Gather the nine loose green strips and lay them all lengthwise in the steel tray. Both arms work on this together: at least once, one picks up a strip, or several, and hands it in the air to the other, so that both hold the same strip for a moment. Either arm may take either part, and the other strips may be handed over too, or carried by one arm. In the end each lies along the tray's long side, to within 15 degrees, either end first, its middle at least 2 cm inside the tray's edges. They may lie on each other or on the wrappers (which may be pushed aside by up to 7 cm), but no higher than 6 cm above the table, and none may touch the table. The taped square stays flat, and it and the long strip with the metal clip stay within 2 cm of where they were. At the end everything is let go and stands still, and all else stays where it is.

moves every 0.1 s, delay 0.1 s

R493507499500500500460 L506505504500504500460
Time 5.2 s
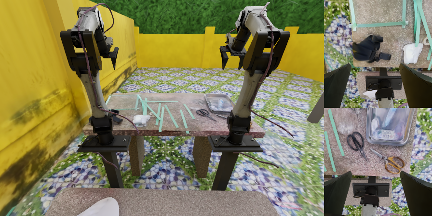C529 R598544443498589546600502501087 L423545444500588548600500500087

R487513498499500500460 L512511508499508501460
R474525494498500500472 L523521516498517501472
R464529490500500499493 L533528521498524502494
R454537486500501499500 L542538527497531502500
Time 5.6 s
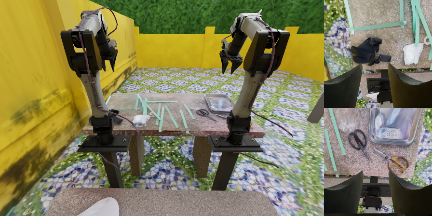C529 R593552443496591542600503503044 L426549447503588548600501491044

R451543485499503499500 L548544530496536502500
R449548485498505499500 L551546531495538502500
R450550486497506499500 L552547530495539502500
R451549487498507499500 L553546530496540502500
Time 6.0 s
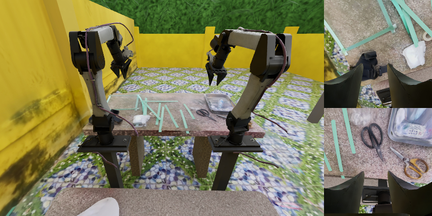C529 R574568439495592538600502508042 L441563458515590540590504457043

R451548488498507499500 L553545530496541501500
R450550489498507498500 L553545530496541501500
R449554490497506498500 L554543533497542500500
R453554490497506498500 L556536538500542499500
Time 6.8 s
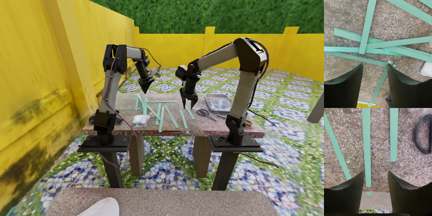C529 R539603432497595531600501506042 L473595479530595507531498405043

R486519498501504499500 L540528525502522496500
R494511500502503499500 L530519517502514496500
R497506501 L523513513502508496500
R500502501 L517505506501505497500
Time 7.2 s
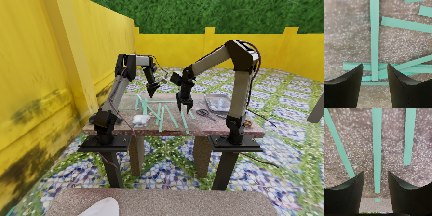C529 R535608431498595531600501503042 L483606487531595501511498401043

R501502501 L513500503501503497500
R500502501 L511498502501502497500
L510498501500502497500
L509498501500502497500
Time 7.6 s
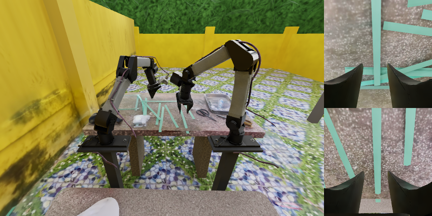C529 R534609431498595532600501503042 L484607488531595501509498400043

L509498501500502497500
L508500499500502497500
L506501499
L503501499
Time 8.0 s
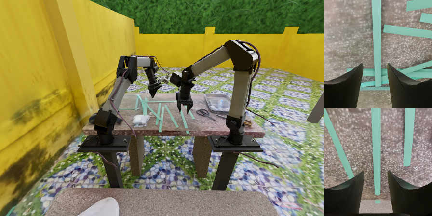C529 R535609431499595533600500503042 L486607488533595501508498400043

hold
hold
hold
hold
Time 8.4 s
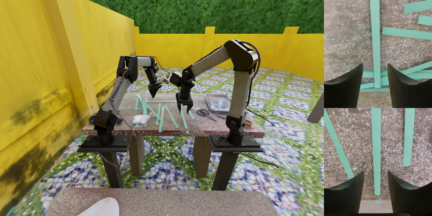C529 R535609431499594533600500503042 L486606488534594501507498400043

hold
hold
L499502499
L499502499
L499502498
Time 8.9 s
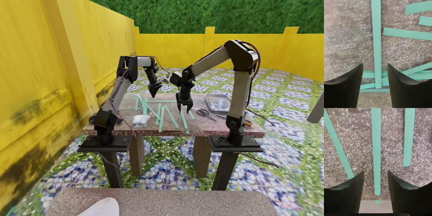C529 R535609431499594533600500503042 L486606488534594501507499400043

L499502498
hold
hold
hold
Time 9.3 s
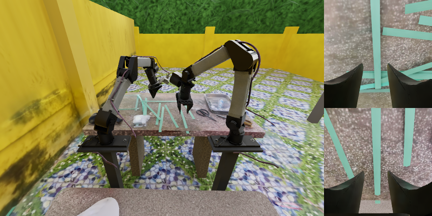C529 R535609431499594533600500503042 L486607488534594501507498400043

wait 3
R502504499 L498502499
R503509498499499500500 L496505498500498500500
R504512497 L495506497
R503513498 L495501498
R502512498 L496496501502498499500
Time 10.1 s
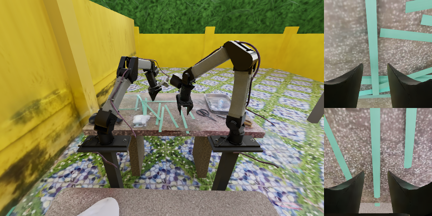C529 R535612431499594533600500503042 L486613486533594498507496400043

R502511499 L497493502503498499500
R501510499 L498491503504498499500
R501509500 L498491502503498499500
R501508499 L498489503504498499500
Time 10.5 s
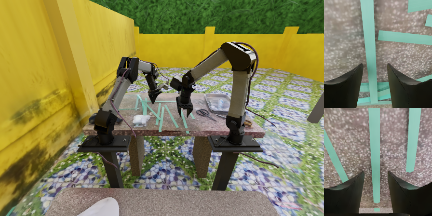C529 R535616431499594533600500503042 L485618485532595497507495400043

R501507500 L498490504504498499500
R501507500 L498493504503498499500
R501507499 L497495503
R501505499 L497497503
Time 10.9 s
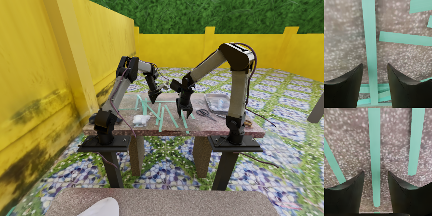C529 R535618431499594533600500503042 L486618486533594499507497400043

R502505499 L497499501
R502505498 L497501501
R503505498 L496503500
R503505498 L496503500
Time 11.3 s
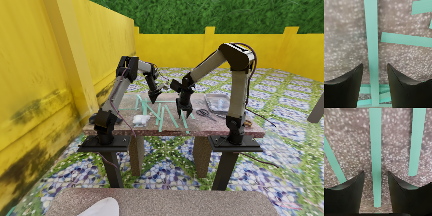C529 R535618431499594533600501503042 L486618487534594501508498400043

R503505498 L496503499
R503505498 L496503499
R502505498 L496503499
R503505498 L496503499
R503505498 L496503499
R502505498 L496503499
R502505498 L496503499
R503505498499499499460 L496503499499499501460
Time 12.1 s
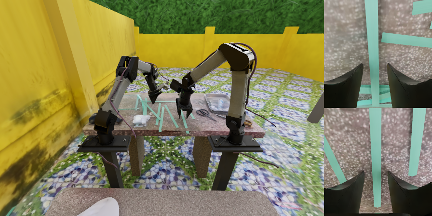C529 R535618431499594533600501503042 L486618487534594501508499400043

R503505498499499499460 L496503499499499501460
R503505497498499499479 L496503499499499501479
R502504496498499499486 L497502499499499501487
R503504496498499499486 L497502498499499501487
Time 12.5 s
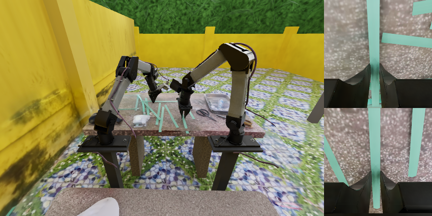C529 R535618432499594534600500503014 L486618487534594501508499400014

R503504496498499499486 L497502499499499501487
R503504496 L497503498
R503504496 L498503498
R497493502 L500498502
R491482508 L501494507
R484461516 L504485514
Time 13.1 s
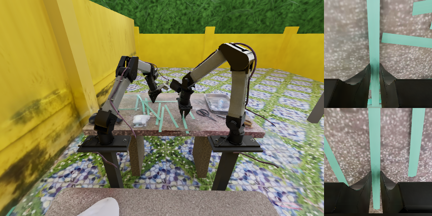C529 R535617431500594533600499503014 L486618487534594501508498400014

R478442522 L506477520
R497449513503500505490 L506468518503499499490
R521467500504500505490 L504462514505499499490
R551481508502501503490 L499462502504499499490
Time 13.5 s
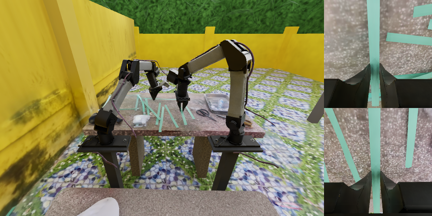C529 R533606434501595531600497503014 L487612489533594498508495400014

R569483526502502503490 L494465493504499499490
R576485541502502502490 L496471487503501499490
R575488542 L501466488504502499490
R573488541502496502490 L509464493507507498490
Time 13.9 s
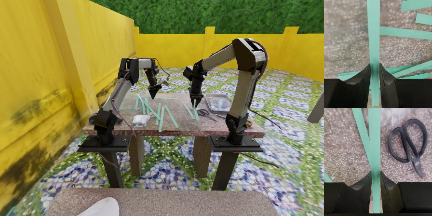C529 R556604442504595530600498493014 L486609486532595495508492401014

R572488541502495502490 L514469491506512498490
R571487544502495502490 L519474486505516498490
R569487550503494502490 L522475484505518498490
R570487551504494502490 L523474484505518497490
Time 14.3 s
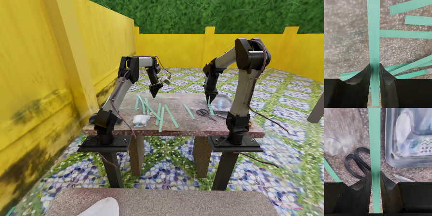C529 R583604454504596528599499488014 L489606483531595493498494400014

R571488550504495501490 L522473484505518496490
R571488548504495501490 L522472485505518496490
R569489547503496501490 L522472485505517496490
R559497540504496501490 L520473488506515495490
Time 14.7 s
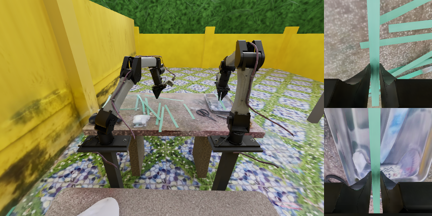C529 R608604469505596528599499486014 L495606477529595487482492402014

R549504535504496501490 L520473491506514494490
R531508523504495501490 L514473493505511495490
R520507519504495501490 L512475495505508495490
R510499513504496501515 L510475498505506495490
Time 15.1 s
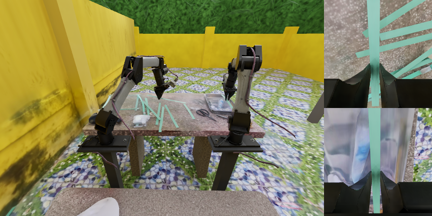C529 R622609477504596527599500486014 L498605473528595484470493405014

R507493512505497501515 L508475499505504495490
R506489511505498501513 L507475500505503495490
R506488511505499501500 L507475500505502496490
R506488510505499500500 L506475500505502496490
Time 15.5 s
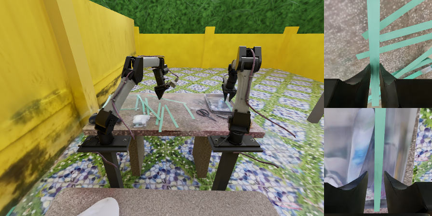C529 R623611478503596528599500488028 L499605473528595483468493406014

R506489509504499500500 L507475500505502496490
R504492506503499501500 L506477500504502496490
R502494505 L504484501503501497490
R500498501 L503492502
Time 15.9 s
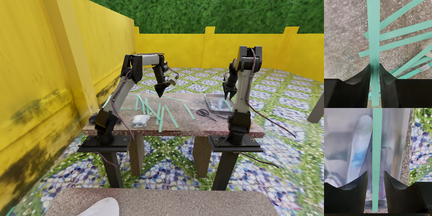C529 R625608480503595531599501489028 L500600472530594486466497406014

L501498502
hold
hold
hold
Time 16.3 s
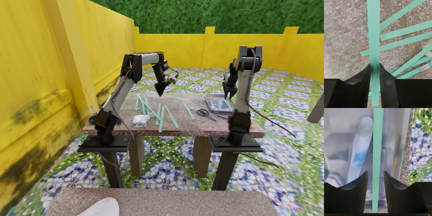C529 R625608480502595532599501490028 L501599473531594487466498406014

hold
hold
R501489507500501499512
R502478514500501499512
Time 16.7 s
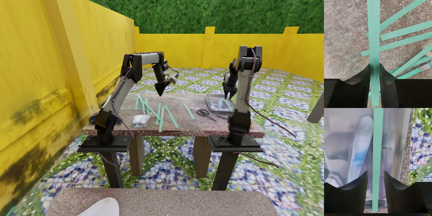C529 R625608480502595531599502490031 L501599473531594487466498406014

R489472510506493502506
R474471501510485504500
R452472484514475508500
R436465477518467509500
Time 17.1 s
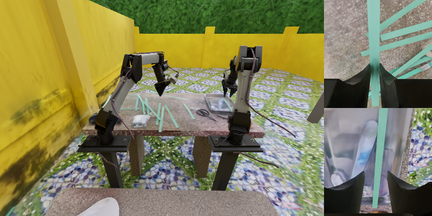C529 R623603481497594533600505496040 L501599473531594487466498406014

R425462476521462511500
R422466477522460512500
R422475477521460513500
R423481476520460513500
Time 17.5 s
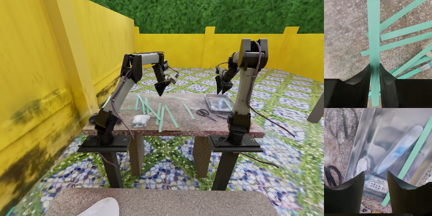C529 R603594475474585546594512531040 L501599473531594487466498406014

R422484477520460513500
R422485476520460513500
R421486474520460513500
R421488473521461514500
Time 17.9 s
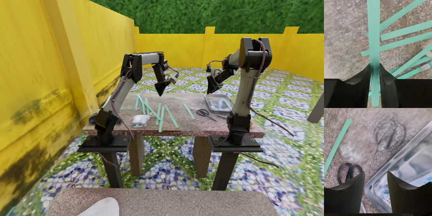C529 R581591470446571545573513567040 L501599473531594487466498406014

R422490472520463513500
R425491469517466513500
R431492470511476509500
R438493471506486506500
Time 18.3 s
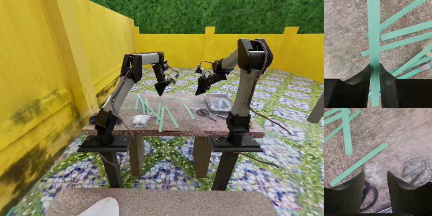C529 R557590465424556533543504590040 L501599473531594487466498406014

R453495475502494504500
R468497478498500503500
R485500485496503501500
R494501488497503500500
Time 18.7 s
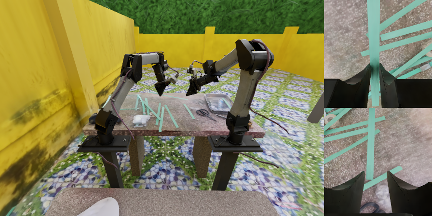C529 R542589460419551528533500595040 L501599473531594487466498406014

R498500491
R498499491
R498498491
R498498491
